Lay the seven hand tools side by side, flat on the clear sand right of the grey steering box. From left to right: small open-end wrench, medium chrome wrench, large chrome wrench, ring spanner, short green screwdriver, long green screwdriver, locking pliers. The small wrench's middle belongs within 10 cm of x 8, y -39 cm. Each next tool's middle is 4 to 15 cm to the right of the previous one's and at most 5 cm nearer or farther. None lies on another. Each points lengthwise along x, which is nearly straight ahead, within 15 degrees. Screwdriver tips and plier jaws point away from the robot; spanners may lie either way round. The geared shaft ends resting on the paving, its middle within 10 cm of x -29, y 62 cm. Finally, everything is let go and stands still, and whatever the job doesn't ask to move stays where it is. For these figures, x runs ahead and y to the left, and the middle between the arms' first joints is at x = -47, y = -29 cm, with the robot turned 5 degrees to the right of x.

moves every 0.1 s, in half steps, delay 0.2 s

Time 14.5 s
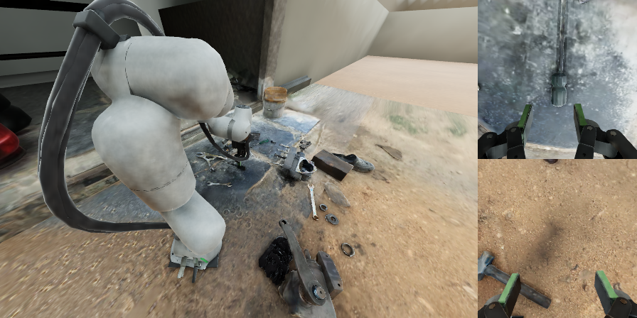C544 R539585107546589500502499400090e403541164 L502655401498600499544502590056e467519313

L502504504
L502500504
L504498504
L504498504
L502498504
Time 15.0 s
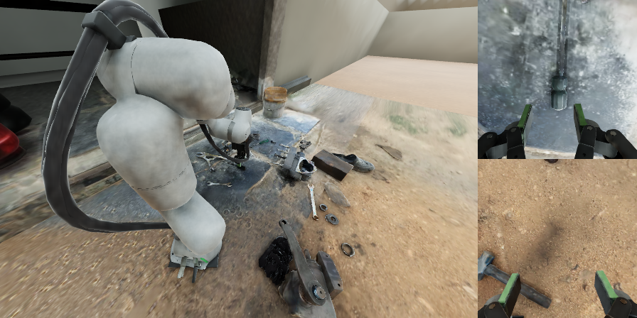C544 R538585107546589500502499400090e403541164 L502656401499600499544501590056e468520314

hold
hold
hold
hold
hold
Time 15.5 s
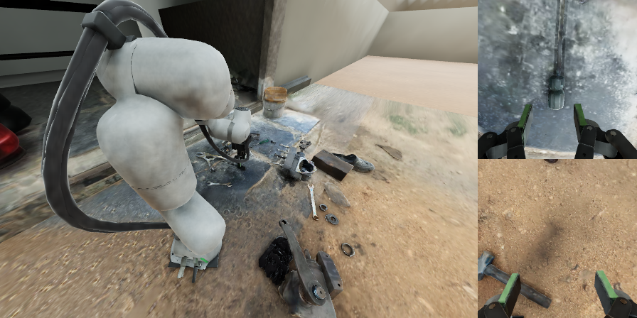C544 R538585107546589500502499400090e403541164 L503656402500600500543500590056e468520314

L498514502500504500500
L497528508500506500500
L495544508500510500500
L495554510498510502500
L497554508498508502500
L499550508
L499540508
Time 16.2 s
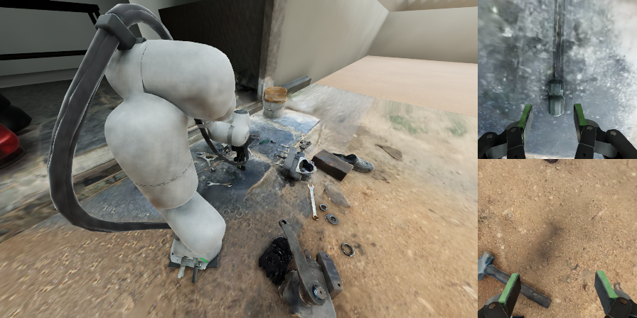C544 R538585107546589500502499400090e403541164 L502662402501600500546499589056e471521317

L501532508
L504526506
L506522506
L506518506
L507518507
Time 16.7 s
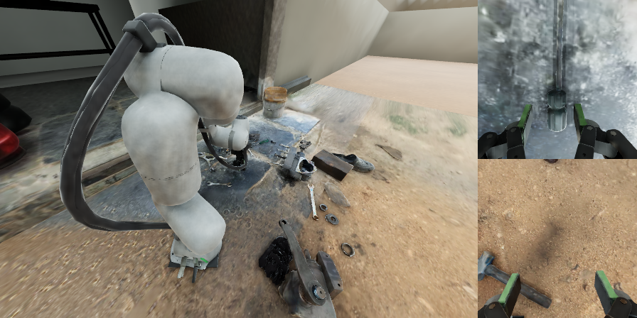C544 R538585107546589500502499400090e403541164 L501667402500600500546500589056e474522321

L508516505
L508514505
L508512505500504500494
L510510505500504500494
L510510505500502500489
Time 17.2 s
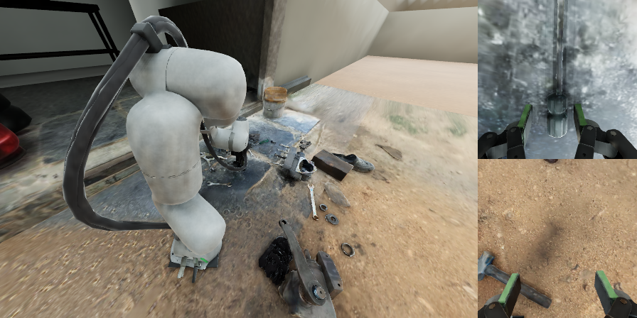C544 R538585107546589500502499400090e403541164 L501669402500600500546500589055e475523322

L508508503500502502494
L508508503500502502489
L508508503500502502494
L508506503500502502490
L508506503500502502494
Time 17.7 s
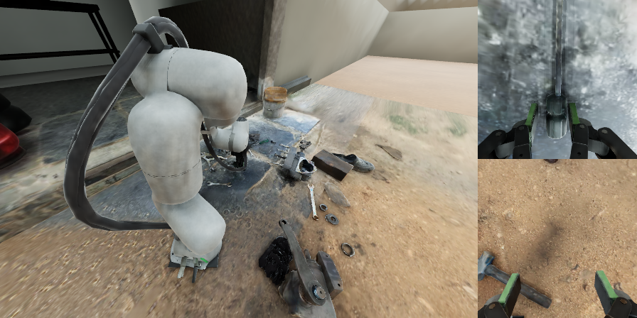C544 R538585107546589500502499400090e403541164 L501669402500600501546499589037e475523322

L506504504500502502490
L504502506500502500494
L502500506500500500470
L500500502498500500474
L498498502498500500474
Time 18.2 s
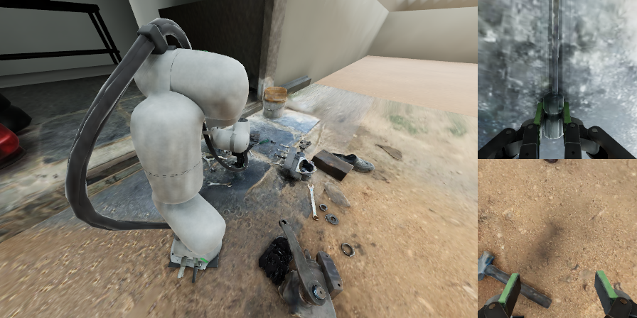C544 R538585107546589500502499400090e403541164 L502670403500600501547499588026e476523323

L498498502498500500474
hold
hold
hold
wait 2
L498470498
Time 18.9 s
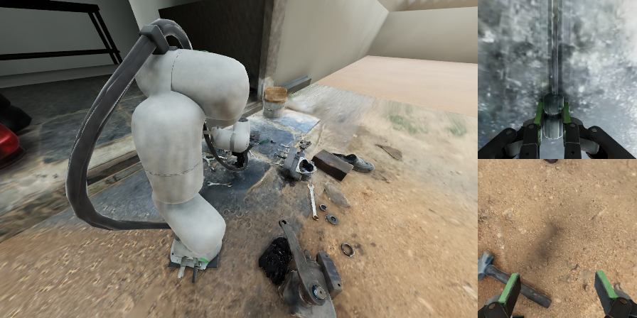C544 R538585107546589500502499400090e403541164 L502670403500600500547500588025e476523323

L498440498
L500412496
L503392492
L503408488
L501436484
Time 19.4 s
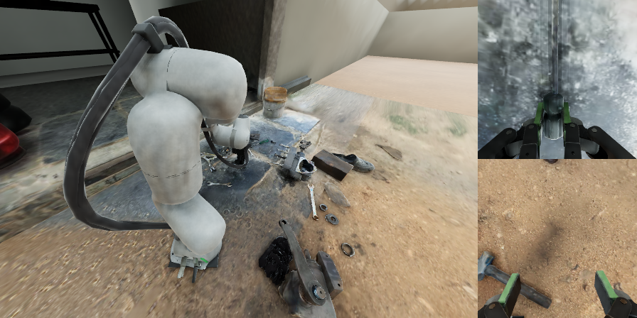C544 R538585107546589500502499400090e403541164 L503662404500600499548501588026e474522320

L497464484
L495482484
L493492483
L493494481
L495492484
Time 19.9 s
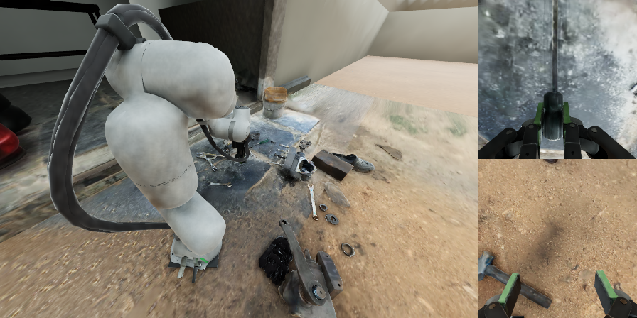C544 R538585107546589500502499400090e403541164 L503656404501600499548500588025e469520316

L499492486
L501494490
L500496494
hold
hold
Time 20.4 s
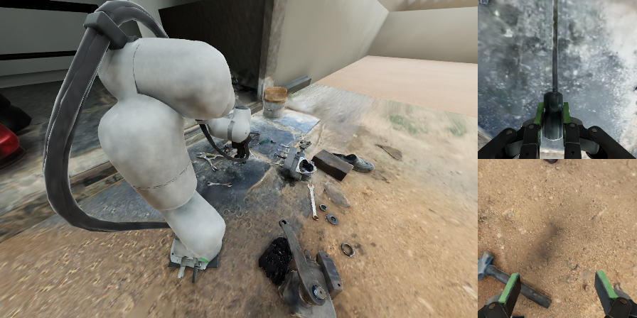C544 R538585107546589500502499400090e403541164 L503655402500600500547500588025e468520314

hold
L502502504
L502502504
L502502504
L500502504
L500502504
L500502504
L500502504
L500502504
L500502504
L500502504
L500502504
L500502504
L502500504
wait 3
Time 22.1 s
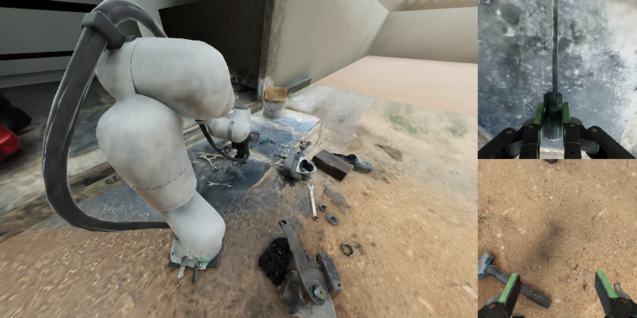C544 R539585107546589500502499400090e403541164 L503656402500600500547500588025e468519314

hold
L521486486500504500490
L542472471500506500490
L564462455500512500490
L575456442500514500490
L577454436500516500490
L576458434500518498490
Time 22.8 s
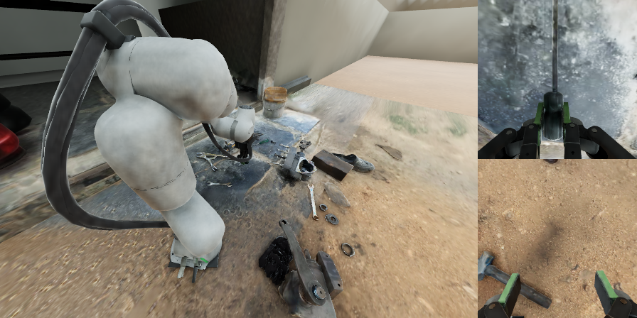C544 R539585107546589500502499400090e403541164 L512652398499600500553500585025e468519312

L574464432500522498490
L570468431500524498490
L570472429500526500490
L568474427500528500490
L568476429500528500490
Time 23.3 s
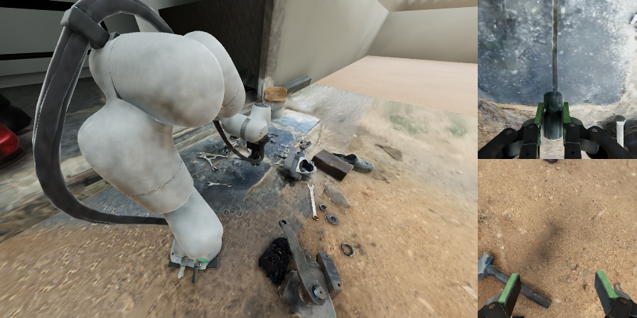C544 R539585107546589500502499400090e403541164 L526647389500600500564500577025e467518307

L568476429500528500490
L568476431500530500490
L570476433500530500490
L568476433498532500490
L566476431498532500490
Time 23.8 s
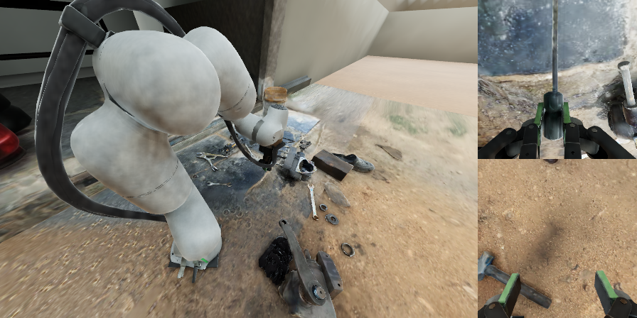C544 R539585107546589500502499400090e403541164 L542644376500600501577500564025e468518304

L564476431498532500490
L562478427498532500490
L560480423498532500490
L561482421498532498490
L557482416496532498490
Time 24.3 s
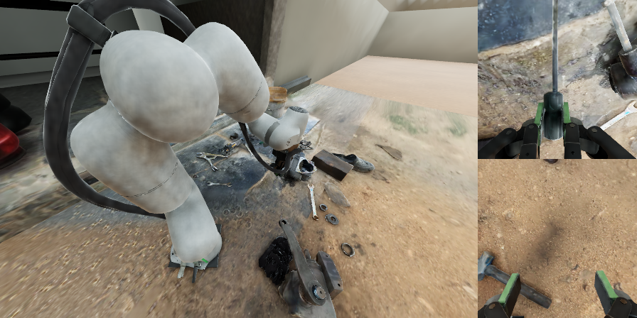C544 R539585107546589500502499400090e403541164 L554642365499600502587500550025e470518303

L553482414496532500490
L551484412496532500490
L549484410496532500490
L546486407494532500490
L544486407494532500490
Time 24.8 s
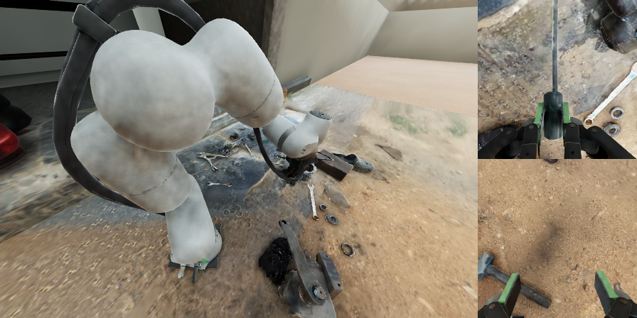C544 R539585107546589500502499400090e403541164 L565640350499600503595500533025e471518301

L540488405494532500490
L538490403494532500490
L536490401494532500490
L532492400494530500490
L528492398494530500490
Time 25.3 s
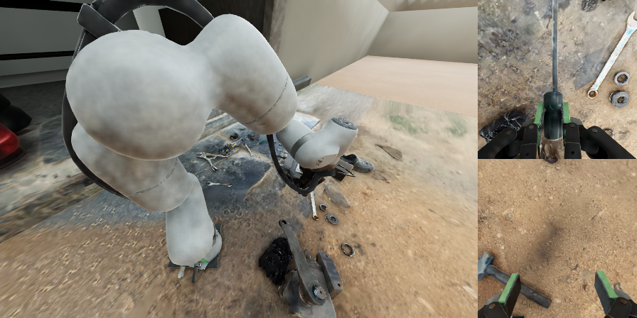C544 R539585107546589500502499400090e403541164 L573638334500600503599500514025e472518298

L526494400494530500490
L524494398494532500490
L522494397494532502490
L520496397494532502490
L518498397494532502490
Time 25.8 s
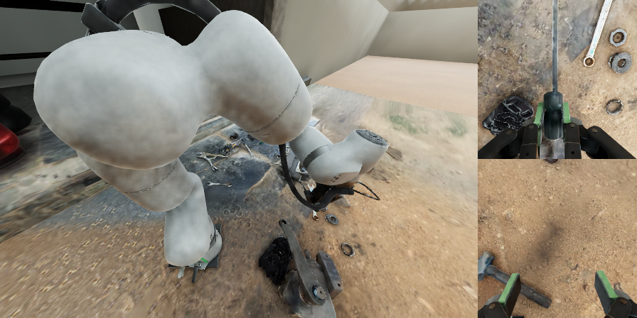C544 R539585107546589500502499400090e403541164 L578637316500600503600500495025e473518296

L516500395494530502490
L514500395494530502490
L512500395494530502490
L510500394494532502490
L510502396494532504490
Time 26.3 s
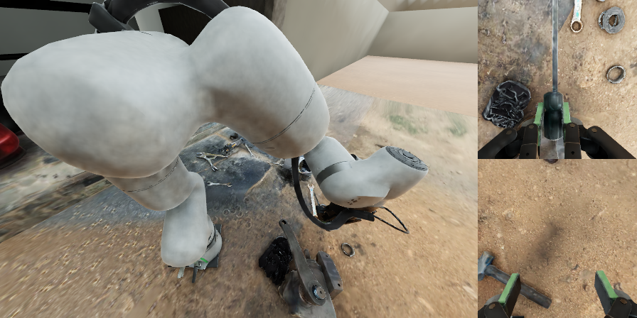C544 R539585107546589500502499400090e403541164 L582637297501600503597500477025e474518294

L508504396494532504490
L506504396494532504490
L504506396494530504490
L502506394494530504490
L500508396494532504490
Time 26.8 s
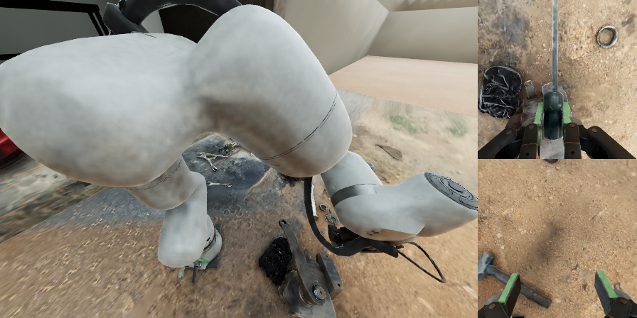C544 R539585107546589500502499400090e403541164 L584638277501600503590500457025e477519291

L500508396496532504490
L498510396496532504490
L498510398496532504490
L496512399496532502490
L496514401498532502490
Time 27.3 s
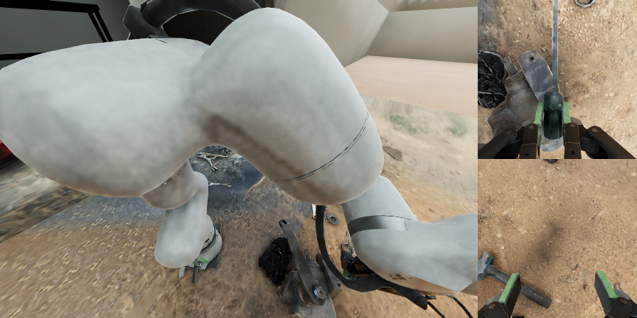C544 R539585107546589500502499400090e403541164 L583639258501600501581500442025e480520289

L494514403498532502490
L494516403498534502490
L494518403498534500490
L492520403500534500490
L492520403498534500490
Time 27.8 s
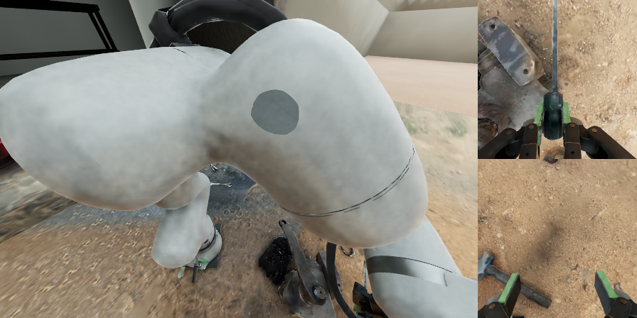C544 R539585107546589500502499400090e403541164 L581641241500600500570500429025e485521287

L490522403498532500490
L488522403498532500490
L488524403498532500490
L484526400496534500490
L482526400496534500490
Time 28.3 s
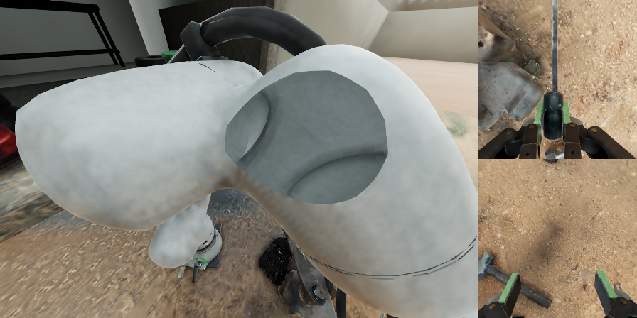C544 R539585107546589500502499400090e403541164 L577644224500600502556501417025e490523283

L482528402496534500490
L482528402496534498490
L480530400496534498490
L478530400496534500490
L476532400494532500490
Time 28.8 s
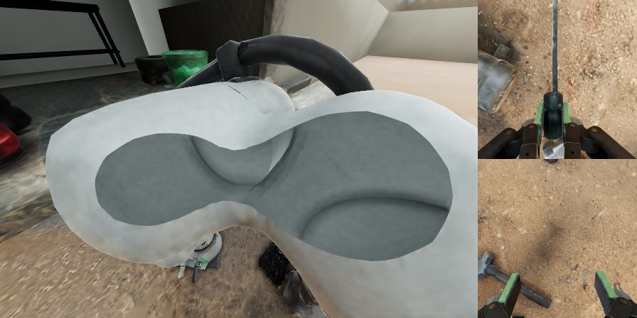C544 R539585107546589500502499400090e403541164 L572649207500600502539502408025e496527278

L476534400494532500490
L476534402494532500490
L476536402494530500490
L476538400494526500490
L476540400494524500490
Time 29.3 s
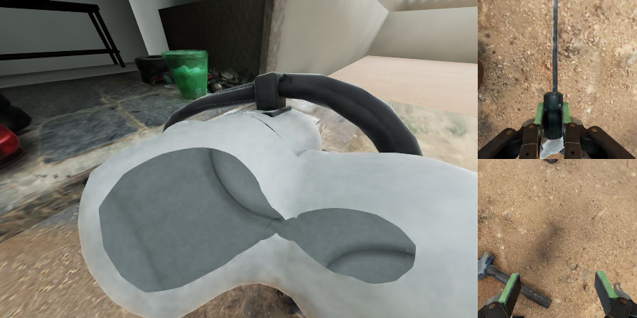C544 R539585107546589500502499400090e403541164 L565655190500600502521502402025e502532272

L476544402496520500490
L476548402496514500490
L478552404496510500490
L479560410496504500490
L483562416
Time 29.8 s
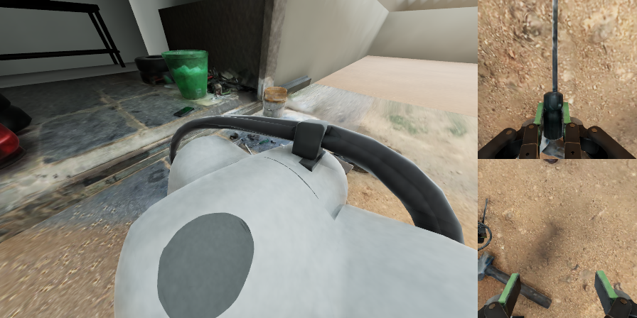C544 R539585107546589500502499400090e403541164 L559663174500600502510502400025e507539264

L491548437
L496548450
L501544460
L503542464
L501540468
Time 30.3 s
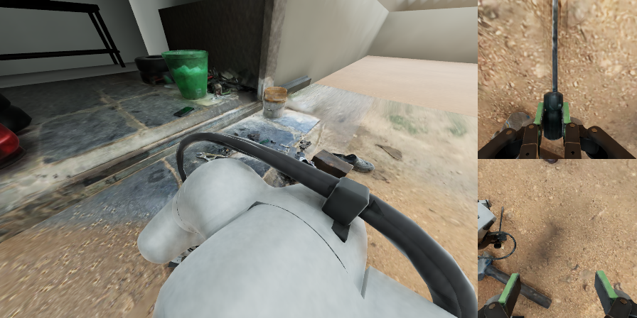C544 R539585107546589500502499400090e403541164 L556672166499600502509502400025e510546257

L500538472
L500534476
L502530480
L501528482
L503522484
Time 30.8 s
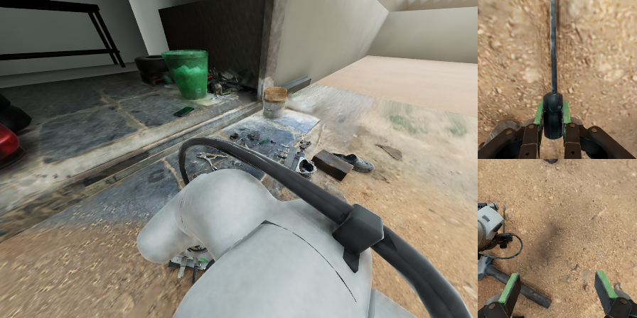C544 R539585107546589500502499400090e403541164 L556678164499600502509503400025e512550254

L501522484
L501522484
L501518484
L501512484
L501508486
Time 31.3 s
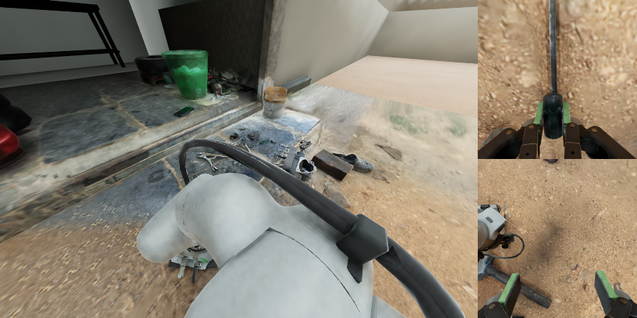C544 R539585107546589500502499400090e403541164 L556680164499600502509502400025e513551253

L501506486
L501506486
L501506486
L501504488
L501502492
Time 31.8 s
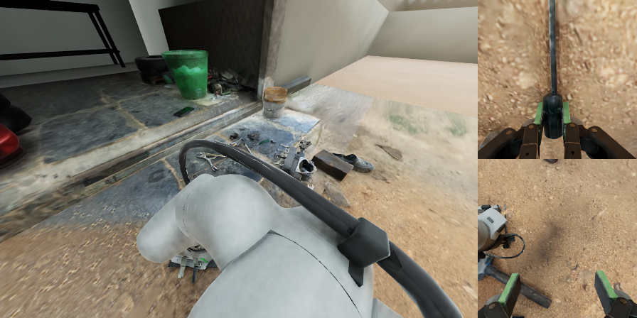C544 R539585107546589500502499400090e403541164 L556681163500600501510501400025e513552253

L500500496
L500500498
hold
hold
hold
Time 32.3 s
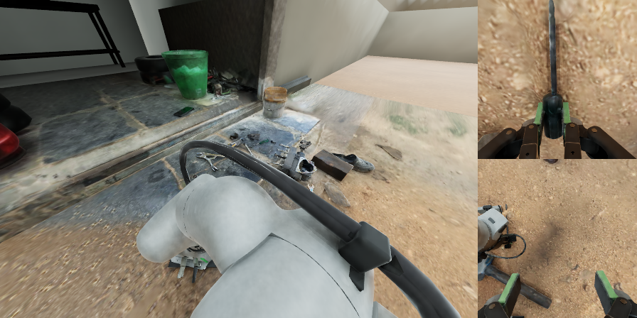C544 R539585107546589500502499400090e403541164 L556681162500600500510500400025e513552252

L500502502500500500518
L500504502500500500518
L500504502500500500518
L500502502500500500511
L503456514
L508410527
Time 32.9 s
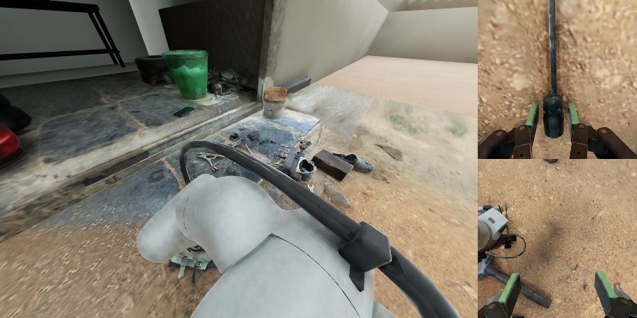C544 R539585107546589500502499400090e403541164 L556682162500600500510500400043e513551253

L521384564
L528368605
L512402603504502506511
L501426610506502506511
L490444604505502508509
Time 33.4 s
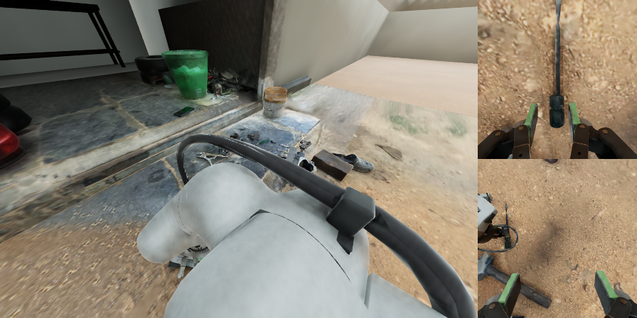C544 R539585107546589500502499400090e403541164 L565665169504600498512497401050e510544259

L486450603505502508500
L485456589505502508500
L489454593505502508500
L492452596503502508500
L494450604503500508500
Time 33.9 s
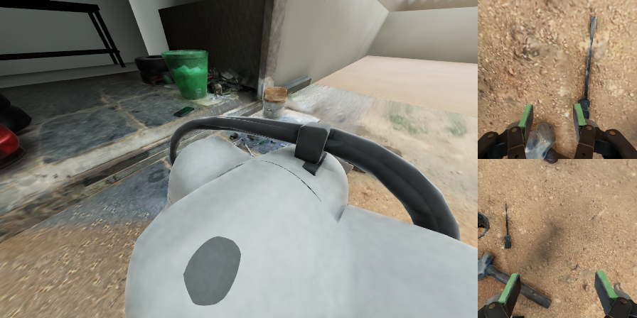C544 R539585107546589500502499400090e403541164 L570658182504600499514499401054e505536268

L491456592503500508500
L491456594504500506500
L490456596504500506500
L492454602504500506500
L489460591503502508500
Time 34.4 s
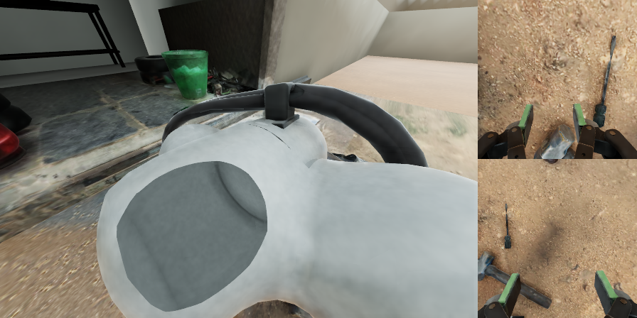C544 R539585107546589500502499400090e403541164 L575651194505600499516499401054e501531273

L488462595503502508500
L486464599504500506500
L487464607504500506500
L482470595504500506500
L480470597504500506500
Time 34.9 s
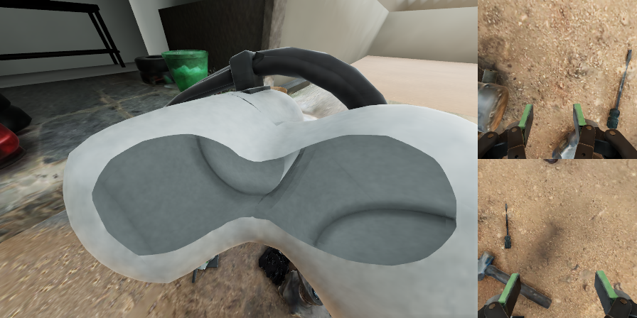C544 R539585107546589500502499400090e403541164 L579645208505600500519499402054e496527279

L478472599502500506500
L477472607501500508500
L476476594501500508500
L474476596502500506500
L472478598502500506500
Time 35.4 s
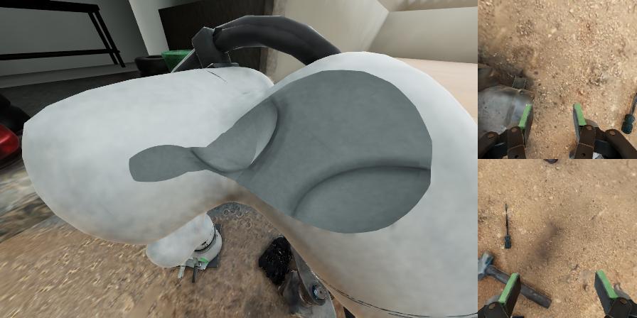C544 R539585107546589500502499400090e403541164 L582641224505600501521500402054e490523283

L471478606502498506500
L471480592502500506500
L468482594500500506500
L466482594499500508500
L466482602499498508500
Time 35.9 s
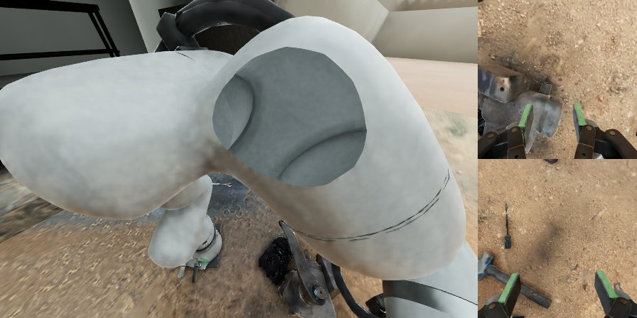C544 R539585107546589500502499400090e403541164 L584637239506600502524501403054e484521286

L465486587500500506500
L465486589500500506500
L463488591500500506500
L464488597500498506500
L463490583498500506500
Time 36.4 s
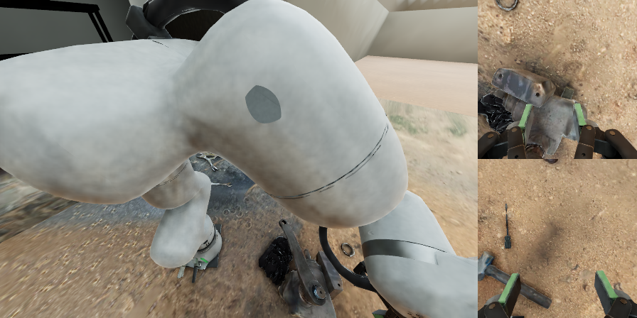C544 R539585107546589500502499400090e403541164 L585635255507600503527502404054e478519289

L461490585498500506500
L461490587498500506500
L460490595498498506500
L462492579498500506500
L462494579496500506500
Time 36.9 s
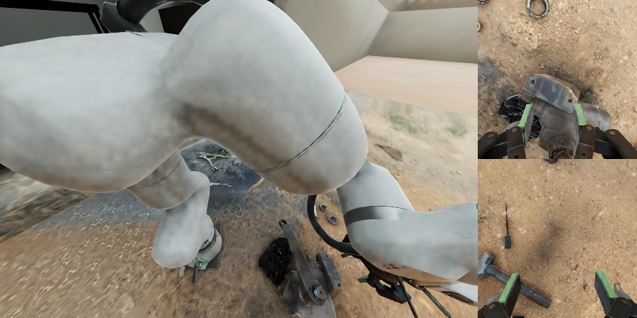C544 R539585107546589500502499400090e403541164 L584633273507600505530502405054e473518291

L459494581496500506500
L461496589496498506500
L462496575496500506500
L462496577496500504500
L460496577496500504500
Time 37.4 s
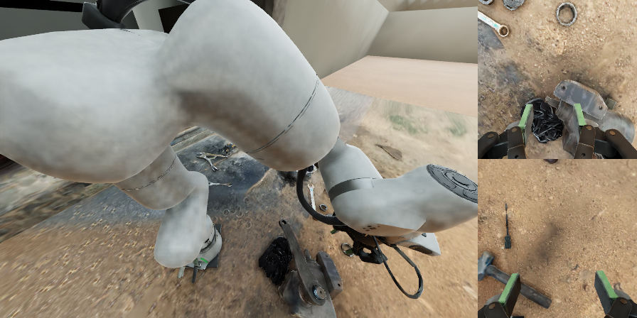C544 R539585107546589500502499400090e403541164 L584632288507600505533503406054e471518293

L459496585496500504500
L462498571
L462498575498500504500
L464500577498500504500
L463500585498500502500
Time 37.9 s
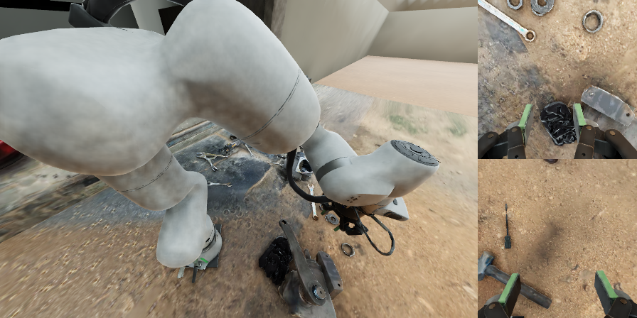C544 R539585107546589500502499400090e403541164 L582631304507600505536502407054e469517295

L464500573
L464500575498500502500
L464502577
L465502587498500502500
L468502574
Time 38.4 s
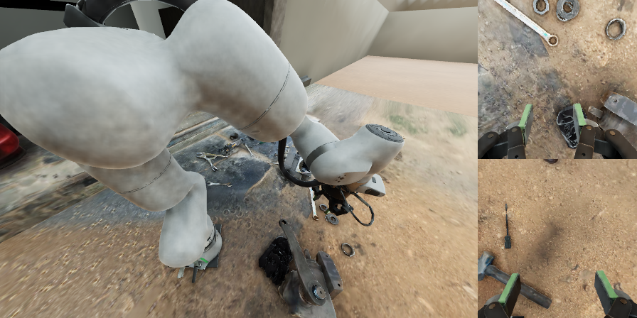C544 R539585107546589500502499400090e403541164 L580630318507600505539502408054e468517297

L470502576500502500500
L472502578500502500500
L473502586
L476504574500502500500
L480504579
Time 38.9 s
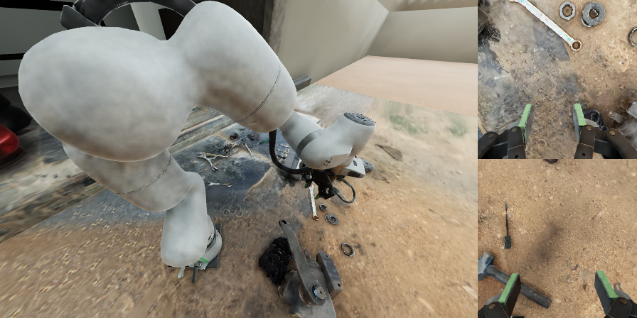C544 R539585107546589500502499400090e403541164 L577630334507600505541502409054e468517298

L482506581500502500500
L483506591500500502500
L484508577
L486510579
L485510583498502502500
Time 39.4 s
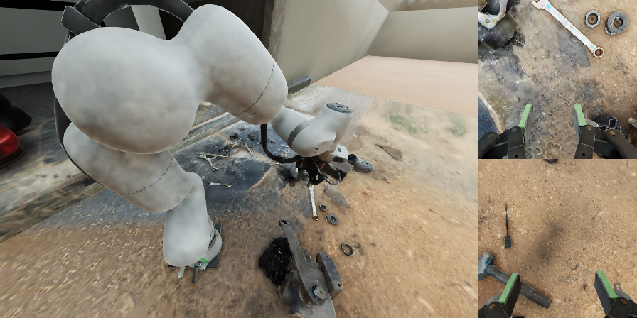C544 R539585107546589500502499400090e403541164 L574630349508599506544502410054e469518301

L485510591498502502500
L486510577
L488510577498500500500
L490510577
L487510585496500500500
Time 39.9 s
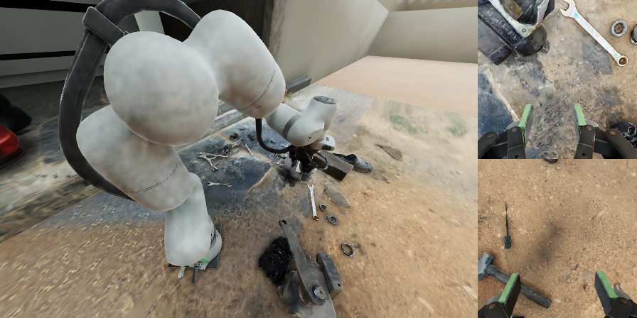C544 R539585107546589500502499400090e403541164 L571630366508599508546503411054e473518304

L490510571
L490510573494500500500
L492510574494500498500
L489512581494500498500
L490512569494500498500
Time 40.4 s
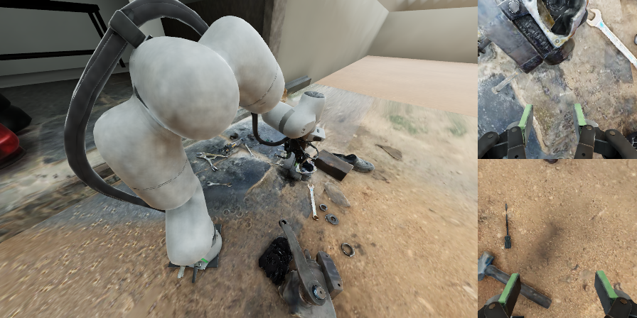C544 R539585107546589500502499400090e403541164 L569630382508599509549504413054e477520308

L492512572494500498500
L494512576494500498500
L493512584494500498500
L492512572492500499500
L492514574492500499500
